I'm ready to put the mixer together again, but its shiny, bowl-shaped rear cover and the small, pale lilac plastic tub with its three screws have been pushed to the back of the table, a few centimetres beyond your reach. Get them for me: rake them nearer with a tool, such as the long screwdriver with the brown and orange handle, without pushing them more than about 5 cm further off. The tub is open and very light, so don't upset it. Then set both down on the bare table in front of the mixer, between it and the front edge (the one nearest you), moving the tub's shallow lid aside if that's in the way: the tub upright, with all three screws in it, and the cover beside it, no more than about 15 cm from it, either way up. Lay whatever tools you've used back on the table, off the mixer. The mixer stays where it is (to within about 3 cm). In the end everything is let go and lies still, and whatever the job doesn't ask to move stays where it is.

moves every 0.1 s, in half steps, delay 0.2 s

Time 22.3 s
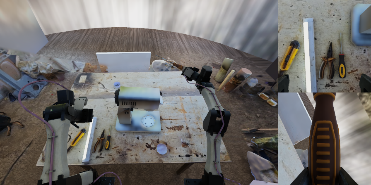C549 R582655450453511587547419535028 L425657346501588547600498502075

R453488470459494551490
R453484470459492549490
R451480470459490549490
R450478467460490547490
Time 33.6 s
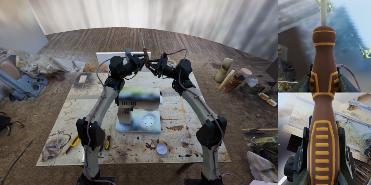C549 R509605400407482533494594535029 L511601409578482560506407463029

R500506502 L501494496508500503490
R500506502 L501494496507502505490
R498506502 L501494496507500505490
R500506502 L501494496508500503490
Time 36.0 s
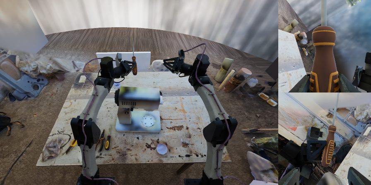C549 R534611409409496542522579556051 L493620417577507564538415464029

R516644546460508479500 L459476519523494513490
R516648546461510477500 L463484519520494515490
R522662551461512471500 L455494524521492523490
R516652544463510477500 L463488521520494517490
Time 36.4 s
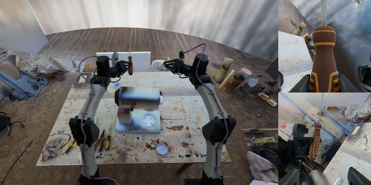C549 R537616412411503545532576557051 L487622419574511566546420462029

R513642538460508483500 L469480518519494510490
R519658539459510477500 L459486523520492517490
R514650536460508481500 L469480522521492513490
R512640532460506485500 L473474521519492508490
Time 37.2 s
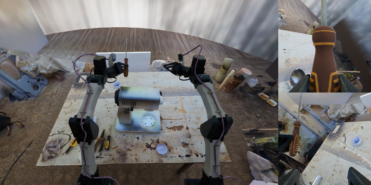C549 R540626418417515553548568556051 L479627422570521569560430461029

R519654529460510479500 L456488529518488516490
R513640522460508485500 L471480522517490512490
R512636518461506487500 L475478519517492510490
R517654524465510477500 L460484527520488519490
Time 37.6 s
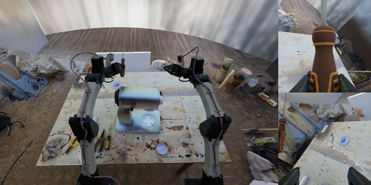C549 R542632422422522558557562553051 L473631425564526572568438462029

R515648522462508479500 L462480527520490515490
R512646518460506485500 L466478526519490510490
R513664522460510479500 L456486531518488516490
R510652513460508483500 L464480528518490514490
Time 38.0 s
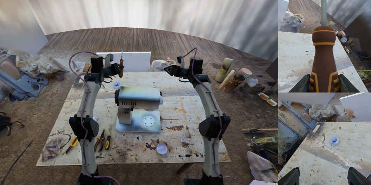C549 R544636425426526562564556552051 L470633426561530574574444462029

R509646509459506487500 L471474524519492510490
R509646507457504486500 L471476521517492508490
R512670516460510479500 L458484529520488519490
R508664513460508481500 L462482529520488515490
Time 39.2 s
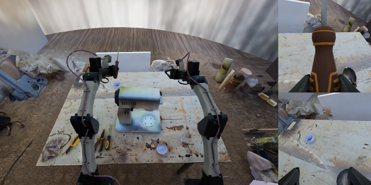C549 R549647431440536571579541546051 L461640431548539579586462466029

R500668502460506483500 L464478528519490512490
R500658500461504487500 L468478526517490508490
R499642496461502493500 L477474523516492504490
R503658504464506483500 L464480530519488512490
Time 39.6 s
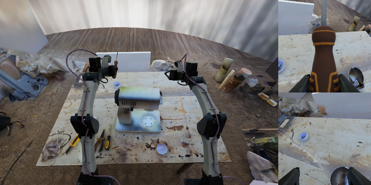C549 R549651433444540573582537543051 L458640432544541580589468467029

R502652502466506486500 L466474528521490511490
R500650500463504487500 L470472526519492508490
R498654498463504487500 L468476528519490508490
R499644494463504489500 L474474527519492507490
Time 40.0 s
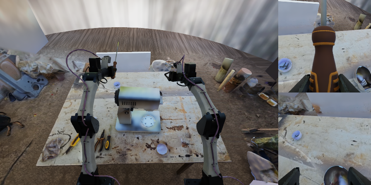C549 R550655434448542574585533541051 L456642433540542581591473468029

R502666500466508482500 L462484531520488517490
R500662498464506483500 L464482532519490512490
R499656494463504487500 L468480530519490508490
R500664498466508482500 L457488535520488515490
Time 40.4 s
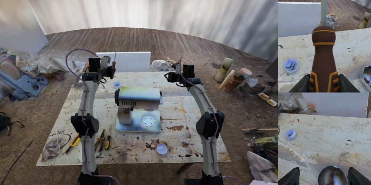C549 R550659436452544576588528539051 L454643434537543582593479469029

R503654494466508484500 L464482532521490513490
R499650490465506487500 L470472528521490509490
R499660492464506485500 L468466532523490511490
R502652488463504487500 L472466531523490509490
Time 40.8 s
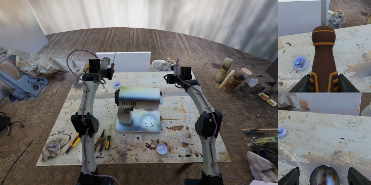C549 R551664438458546578591522536051 L450647436532546583595486471029

R502646486465504489500 L476464529524492505490
R499668490466506484500 L463472534523490513490
R498662488466506486500 L466470532523490511490
R496650485465504487500 L470464530523490507490
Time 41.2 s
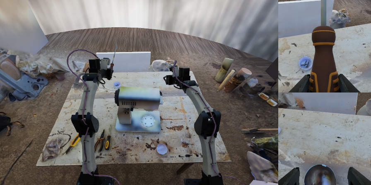C549 R551667439461547579592518535051 L448649437528547584596491472029

R497668490466506482500 L461472535525490513490
R502662488466506484500 L465470534525490511490
R502660484463506487500 L470472532523492509490
R501650478461504491500 L476468527522492503490
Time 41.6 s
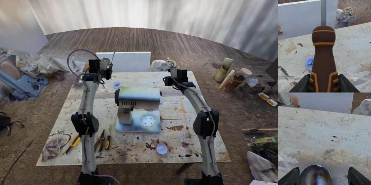C549 R550671441466547581594512532051 L446650438524547585596498474029

R502664484464506485500 L468470532523490511490
R500660482466506486500 L470470532523490509490
R499658480463504487500 L474466529523492507490
R499648474463502491500 L478464527522492503490
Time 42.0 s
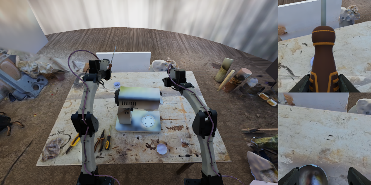C549 R551675442470548582595509530051 L444652439521548585597503475029

R498666482465504487500 L463478536523490513490
R498662482465504487500 L465474534523490511490
R499662478463504489500 L470474532521492507490
R498654471461502493500 L476472529520492503490
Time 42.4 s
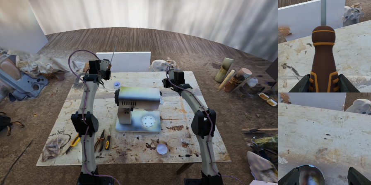C549 R550678443473548583596505529051 L442652440518548586597508476029

R497668477463506487500 L463482536523490513490
R499662478465504487500 L465478536523490511490
R497662475463504489500 L470474532523492509490
R500652472463502491500 L476464529522492503490
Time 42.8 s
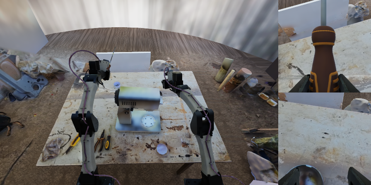C549 R550682444475549584596503527051 L440654441515548586596513476029

R501660476463504489500 L470470532523492509490
R501654474465504489500 L472468533523492507490
R502654472463504489500 L474464531524492505490
R500642470463502491500 L476462527524492501490
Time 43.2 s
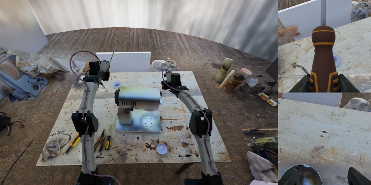C549 R549685445477550584597500526051 L438656442512549586596517477029

R500646472465502491500 L457476537526490515490
R500644472465502493500 L459476537524490515490
R500642472465502493500 L464468532525490511490
R497648473465502493500 L451474540527490522490
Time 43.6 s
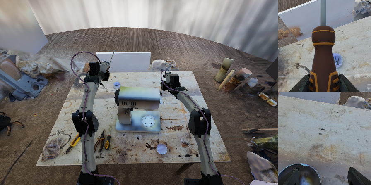C549 R549688446479550584597499525051 L436658443510549587595522477029

R498642471467502494500 L459468537528490518490
R498636471467502494500 L444486545526490530490
R500628470467502494500 L431504552527490540490
R500628468466502496500 L420518558526490550490
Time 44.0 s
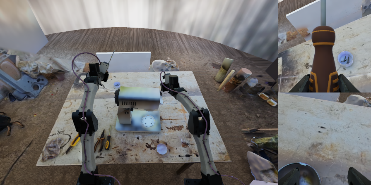C549 R549691446480551584597498525051 L432660445504547588592532479029

R502628468464500495500 L414528560525490554490
R502630468464500495500 L414524560525494556490
R502622468466500496500 L416518556527496558490
R502598468470500496500 L438490544527496542490
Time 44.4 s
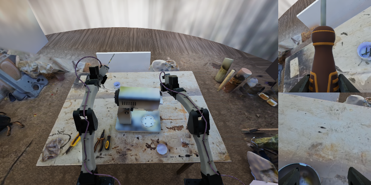C549 R548693446480552583597498525051 L423670451494546589583552479029

R501554476480500497500 L442490543527498542490
R500512488492500501500 L442492545526502546490
R499490496 L451484540528502536490
R500486500 L445498539523502539490
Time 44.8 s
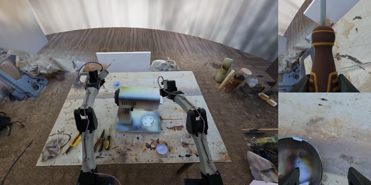C549 R549708442482563575597498525051 L415679455486543589568570476029

R500486500 L442502541523502541490
R500486502 L451486538524502535490
R500486502 L453494538521504537490
R500486502 L453496536521508541490
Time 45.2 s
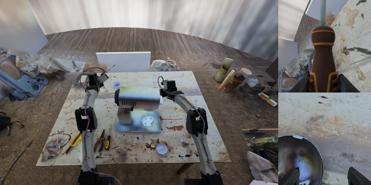C549 R549709442482564575597499524051 L409689458483542589552581472029

R500486502 L459478535524506535490
R500486502 L459490533522508535490
R500486502 L464500532519510537490
R500486502 L470494530520510533490
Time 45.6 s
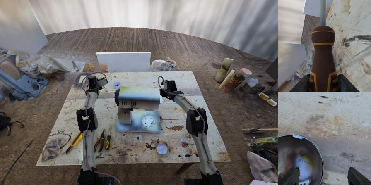C549 R549709442482564575597499524051 L404699461481542589535587466029

R500486502 L476498527519508527490
R500486502 L481492526520506521490
R500488502 L483480524524506515490
R500488502 L483472524527504513490
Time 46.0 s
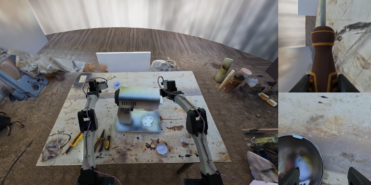C549 R549709442482564575597499524051 L401709462481544588520589460029

R500488502 L483468524527502510490
R500488502 L481470522525500507490
R500490502 L484478518524500505490
R500494500 L484474518524498503490
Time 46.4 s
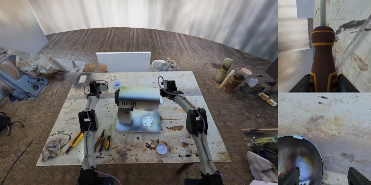C549 R549708442482564575597499524051 L401713463481543589512590459029

L483466520526498501490
L484468518524498499490
L484476518524498499490
R500504500 L484470516524496499490
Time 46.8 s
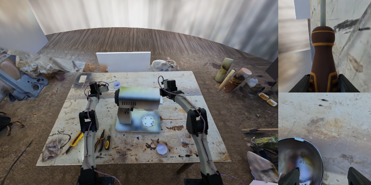C549 R549707442482563575597499524051 L401716463482543589509590458029

R500504500 L484462518524496499490
L484456518524496499490
L484456516524496499490
L484454516524496499490
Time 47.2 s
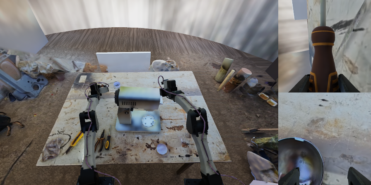C549 R549707442481563575597499524051 L401718463482543588509590458029

L484452518524496499490
L486456516522496499490
L488462513520496499490
L495468509516498498490
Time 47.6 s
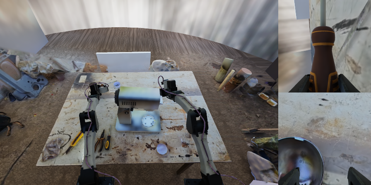C549 R549707442482563575597499524051 L400717464481540590509591461029

L499476508512500500490
L501488504506500499490
hold
hold
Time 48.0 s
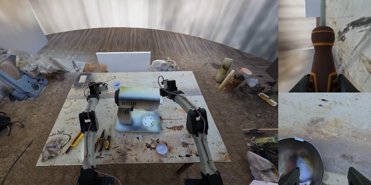C549 R549707442481563575597499524051 L399712465480533592510594468029

L502504498
L502504498
L502504498
hold
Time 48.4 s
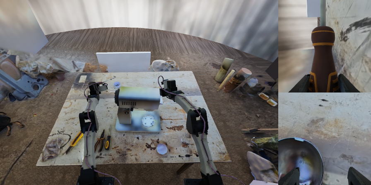C549 R549707442481563575597499524051 L399712465480533592510594469029

hold
hold
hold
hold
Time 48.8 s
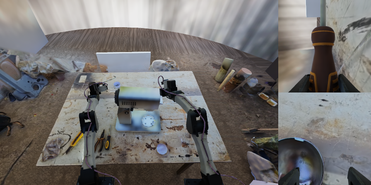C549 R549707442481563575597499524051 L399713465480533592511594468029

L500496500
hold
R500508502498500500492 L500502500
R498514504498500500492 L500506500
R495532511498500500495 L500522498496500499490
R492548517 L501536496494500499490
